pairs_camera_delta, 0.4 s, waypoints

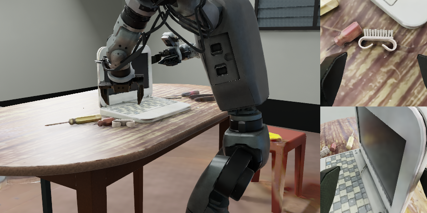R -23 -158 1212, -79 31 -52, -58 -12 81, 82. L -96 -13 897, -1 68 73, 100 -2 3, 74. Camera 253, 0 -98 -21

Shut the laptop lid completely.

R: position x=+57 y=+6 z=-47 rotation rx=+1.8 ry=-6.8 rz=-7.5 grip=-1 | L: position x=+0 y=+0 z=+0 rotation rx=+0.0 ry=+0.0 rz=-0.1 grip=+1
